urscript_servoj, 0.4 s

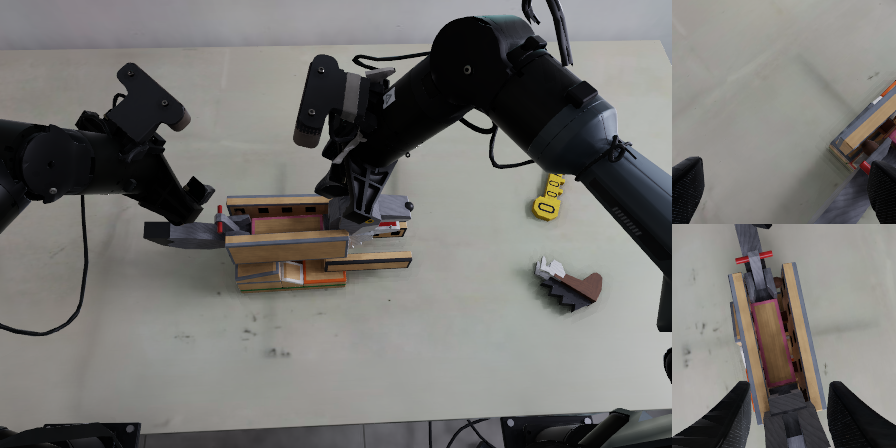R joints 34 98 -90 24 68 -51, 291 -11 262, 10 50 -86, 98 -17 1, 40. L joints -17 80 -58 -9 42 31, 322 175 219, 49 -25 -83, -65 -74 -16, 92. Camera 4 0 717, 44 -3 -90, -2 -100 2
servoj([0.5863, 1.7109, -1.5783, 0.4144, 1.1807, -0.8979]) # right
rq_move(152) # right
servoj([-0.3022, 1.3899, -1.0082, -0.1583, 0.7381, 0.5434]) # left
rq_move(19) # left

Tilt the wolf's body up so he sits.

servoj([0.5233, 1.5273, -1.5275, 0.3184, 1.1689, -0.6773]) # right
rq_move(128) # right
servoj([-0.3563, 1.4771, -1.0923, -0.2205, 0.8483, 0.7472]) # left
rq_move(2) # left
